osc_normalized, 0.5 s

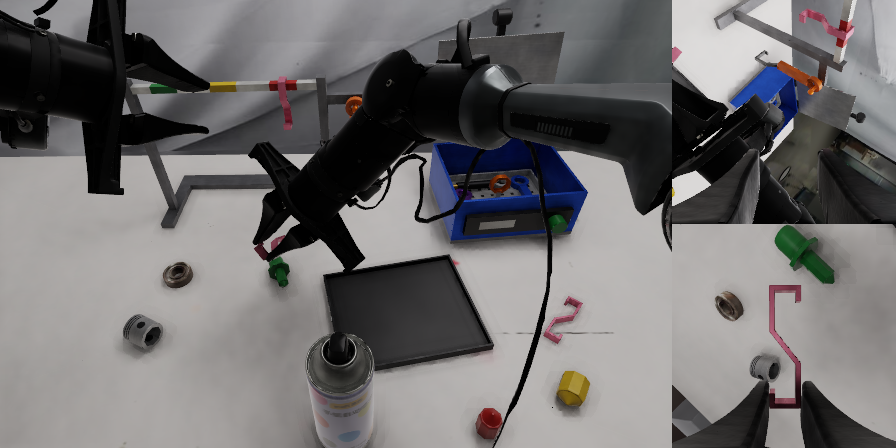R 373 82 124, 0 64 -77, -60 -61 -51, 17. L 380 133 292, 56 -61 -56, 66 -8 75, 33. Camera 16 -12 480, 73 4 -68, 1 -100 -5

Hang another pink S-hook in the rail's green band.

[0.122, -0.045, 0.151, 0.188, 0.350, -0.406, 0.96, 0.023, -0.014, -0.153, 0.425, -0.367, -0.045, 0.32]
